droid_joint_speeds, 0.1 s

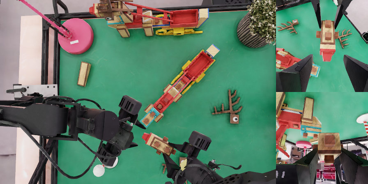R joints 30 105 92 -49 36 -132, -124 -27 209, 33 62 -71, -89 46 -1, 31. L joints -4 86 74 -36 15 16, -79 59 240, -31 -63 -71, -90 43 1, 47. Camera 13 -20 822, 5 13 -99, 0 -99 -13

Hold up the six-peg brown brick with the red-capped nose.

[0.00, 0.00, 0.00, 0.00, 0.00, 0.00, 0.79, 0.04, -0.01, 0.02, -0.06, 0.02, -0.03, 0.39]
